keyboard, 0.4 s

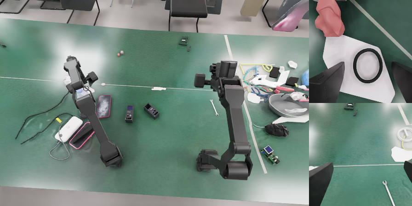R 281 635 499, 5 63 78, 100 0 -6, 86. L -446 906 627, -9 99 12, 79 0 62, 58. Camera 921, 1 87 49, 100 -1 0

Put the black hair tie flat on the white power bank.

L> a1 r1 w1 x32
